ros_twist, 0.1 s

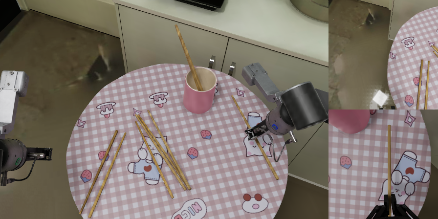R 455 -245 57, 26 3 -97, 10 -100 0, 5. L 490 271 131, 40 -12 -91, -27 -96 0, 14. Camera 122 73 823, 51 -12 -85, -23 -97 0

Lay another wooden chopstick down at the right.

right_twist: {linear: {x: 0.002, y: -0.037, z: -0.095}, angular: {x: -0.01, y: 0.04, z: -0.19}}
right_gripper: {position: 0.000}
left_twist: {linear: {x: 0.000, y: 0.000, z: 0.000}, angular: {x: 0.00, y: 0.00, z: 0.00}}
left_gripper: {position: 0.015}
